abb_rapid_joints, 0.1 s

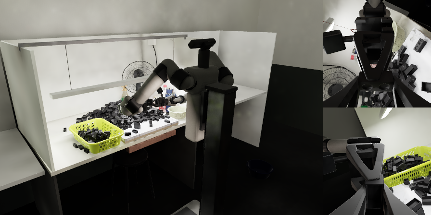R joints -35 40 -63 -77 72 -18 -64, 453 -6 189, 7 99 12, 92 -2 -38, 21. L joints -26 39 -39 -84 -34 -56 -11, 449 9 189, 13 -97 -21, -37 14 -92, 41. Camera -848 990 753, 72 -60 -34, -64 -77 0
T_ROB_R: MoveAbsJ [-35.4,39.7,-62.6,-77.2,71.8,-17.7,-63.7], vmax, fine, tool0;
T_ROB_R: g_MoveTo 20.6;
T_ROB_L: MoveAbsJ [-26.4,38.9,-39.2,-84.5,-33.8,-55.5,-10.9], vmax, fine, tool0;
T_ROB_L: g_MoveTo 41.5;

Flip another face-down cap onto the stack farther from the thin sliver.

T_ROB_R: MoveAbsJ [-35.2,40.2,-62.4,-77.1,71.9,-18.0,-64.4], vmax, fine, tool0;
T_ROB_R: g_MoveTo 15.6;
T_ROB_L: g_MoveTo 57.4;
